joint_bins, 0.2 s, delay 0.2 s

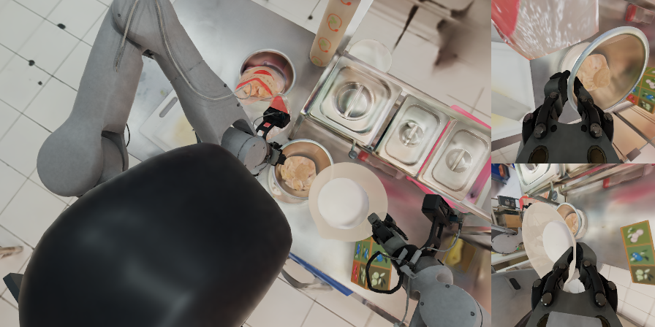R joints -24 -18 53 -117 25 29 73, 390 -193 287, 27 61 -74, 29 -79 -54, 4. L joints 156 57 -144 -126 -105 33 42, 365 64 91, 46 -20 -87, 31 -87 37, 6. Camera 159 -31 974, 13 16 -98, 78 -63 0

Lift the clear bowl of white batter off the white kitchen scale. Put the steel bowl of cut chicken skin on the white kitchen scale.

128 128 128 128 128 128 128 0 126 129 130 128 127 126 128 0
